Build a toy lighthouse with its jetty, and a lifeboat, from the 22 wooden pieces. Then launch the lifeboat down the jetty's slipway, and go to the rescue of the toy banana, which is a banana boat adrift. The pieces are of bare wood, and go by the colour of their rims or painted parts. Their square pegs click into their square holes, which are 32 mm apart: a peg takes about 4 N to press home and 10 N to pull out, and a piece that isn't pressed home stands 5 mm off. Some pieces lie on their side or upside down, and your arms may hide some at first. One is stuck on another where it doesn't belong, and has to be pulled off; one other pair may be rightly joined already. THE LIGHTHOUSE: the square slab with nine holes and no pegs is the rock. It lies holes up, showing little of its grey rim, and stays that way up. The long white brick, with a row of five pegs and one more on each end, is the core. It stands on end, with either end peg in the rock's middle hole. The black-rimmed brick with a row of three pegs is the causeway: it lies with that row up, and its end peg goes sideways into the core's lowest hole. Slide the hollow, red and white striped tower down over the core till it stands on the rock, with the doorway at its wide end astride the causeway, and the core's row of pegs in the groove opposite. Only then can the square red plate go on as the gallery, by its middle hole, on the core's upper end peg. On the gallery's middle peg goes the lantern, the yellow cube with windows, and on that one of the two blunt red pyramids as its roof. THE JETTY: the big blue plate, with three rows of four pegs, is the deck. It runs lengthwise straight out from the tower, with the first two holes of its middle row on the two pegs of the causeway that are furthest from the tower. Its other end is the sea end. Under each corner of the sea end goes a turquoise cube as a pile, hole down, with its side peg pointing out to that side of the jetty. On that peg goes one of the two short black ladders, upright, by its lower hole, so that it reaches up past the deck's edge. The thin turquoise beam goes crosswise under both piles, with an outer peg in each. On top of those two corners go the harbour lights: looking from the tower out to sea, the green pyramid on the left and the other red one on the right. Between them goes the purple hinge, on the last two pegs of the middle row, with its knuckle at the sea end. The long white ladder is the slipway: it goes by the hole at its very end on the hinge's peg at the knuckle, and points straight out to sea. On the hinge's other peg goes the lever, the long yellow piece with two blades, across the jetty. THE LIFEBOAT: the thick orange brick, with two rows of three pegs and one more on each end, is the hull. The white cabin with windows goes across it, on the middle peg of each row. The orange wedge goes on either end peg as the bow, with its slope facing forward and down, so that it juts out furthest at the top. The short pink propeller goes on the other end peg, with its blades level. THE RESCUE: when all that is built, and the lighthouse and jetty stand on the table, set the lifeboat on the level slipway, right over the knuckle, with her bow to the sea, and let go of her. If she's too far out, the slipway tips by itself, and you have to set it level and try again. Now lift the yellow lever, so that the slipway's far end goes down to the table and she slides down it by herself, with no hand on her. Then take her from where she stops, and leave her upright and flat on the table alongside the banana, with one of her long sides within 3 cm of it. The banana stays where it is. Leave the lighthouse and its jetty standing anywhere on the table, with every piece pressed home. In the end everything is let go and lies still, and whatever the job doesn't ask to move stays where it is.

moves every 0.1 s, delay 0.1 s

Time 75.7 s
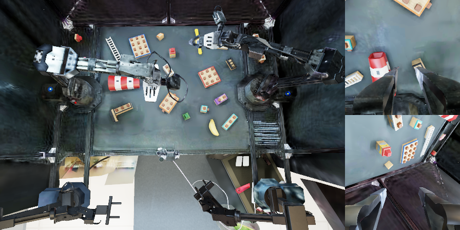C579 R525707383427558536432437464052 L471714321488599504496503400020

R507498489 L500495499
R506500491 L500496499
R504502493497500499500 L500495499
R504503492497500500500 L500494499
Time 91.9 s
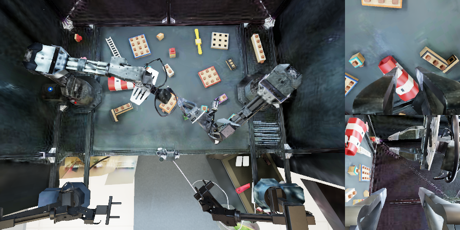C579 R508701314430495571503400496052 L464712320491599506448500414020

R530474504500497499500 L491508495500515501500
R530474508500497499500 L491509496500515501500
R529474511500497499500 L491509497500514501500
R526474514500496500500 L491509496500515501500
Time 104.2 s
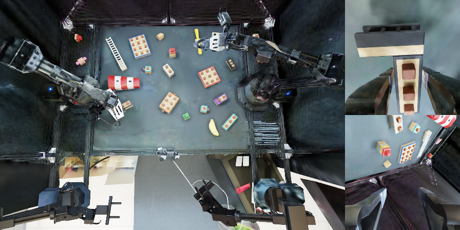C579 R530702378425557535434439457052 L435751319505600505448498585031

R518478474496498505500 L509497503501485503490
R513478472495497507500 L509498503502484504490
R509478469495496508500 L510498502501484504490
R505479471495495509500 L510497503501485503490
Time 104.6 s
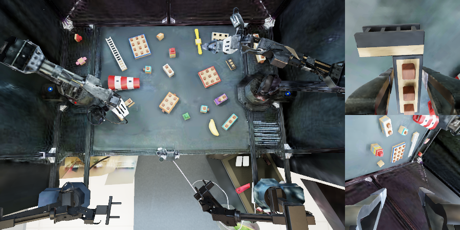C579 R537692369419550531441432457052 L438748319503600506433497575031

R493480471496493510500 L510497504501483503490
R483480471495491512500 L512496503501482503490
R482484477496492510500 L510498503501485503490
R477484479495493511500 L509498503501485503490
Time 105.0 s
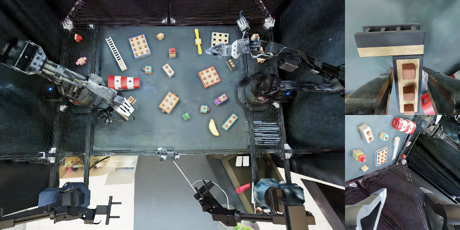C579 R534685359410539521455423455052 L441745320502600507421497561031

R472483479494494512500 L510497503501483503490
R473486481495494510500 L509498503501485503490
R473484480494494512500 L510497503501485502490
R472479478493495514500 L511497505501482503490
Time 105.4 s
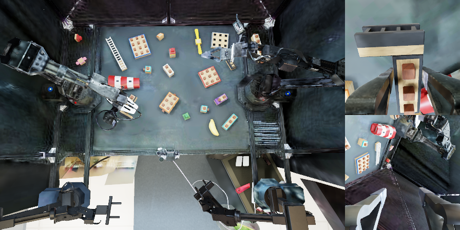C579 R527679352405527513470415456052 L443742320501600508411497546031

R476482482493496512500 L510498504501485503490
R476481480493496512500 L511498504501484503490
R474478480491497514500 L512495504501482502490
R480481483493497512500 L509497504501486502490
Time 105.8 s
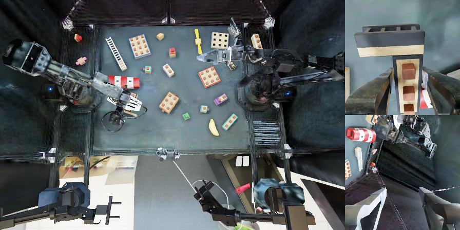C579 R520673345401513507486408463052 L446739320499600508404497527031

R480479484491499513500 L510497505501485502490
R479477482489500514500 L512496505501482503490
R478478480486502516500 L514494505501479503490
R479479481485504516500 L514494506501478502490
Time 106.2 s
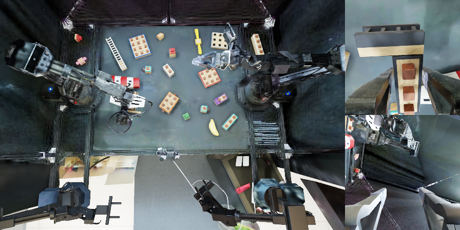C579 R515666338400497505502404473052 L448736320497600509400497507031

R482485484484507514500 L514494506501477502490
R485490488485510512500 L514493506501477502490
R491499490486513509500 L514493507501478502490
R495506492486515507500 L514493507501478502490
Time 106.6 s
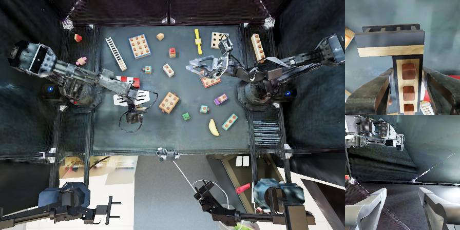C579 R511663333403484517515402491052 L452732320496600509402497480031

R500517492488518503500 L513494506501478502490
R505522493490519500500 L514493507501477502490
R512528493493521497500 L514493507501478502490
R516531493495521494500 L514493508501478502490
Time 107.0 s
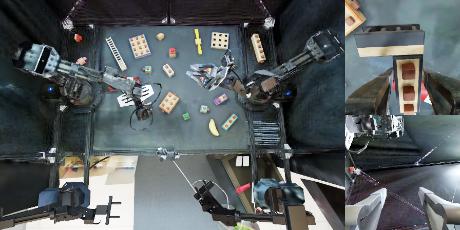C579 R514671332410486540516401501052 L455728320493599508411498454031

R517533488498521492500 L513493508501478502490
R516533485500520491500 L513493508501477502490
R502534482501517493500 L511494507501480502490
R488533479502513495500 L510495507500482501490
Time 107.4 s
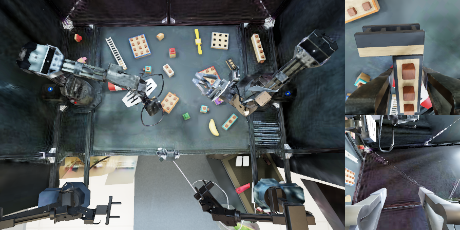C579 R520682328421494561507400499052 L459724320491599507426498433031

R481529480501510497500 L510497506500485501490
R475527483500507499500 L509497506501485501490
R470528486500505500500 L509497506501484502490
R469527488500504500500 L509497506501484502490
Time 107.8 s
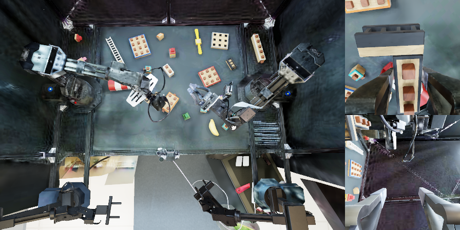C579 R513692322426495568505400497052 L461721320490599506439499420031

R469528494500505500500 L509497507501485502490
R469530494500504501500 L509497507501485501490
R470530495500503501500 L508497507500485501490
R472530498500503500500 L508497508501484501490
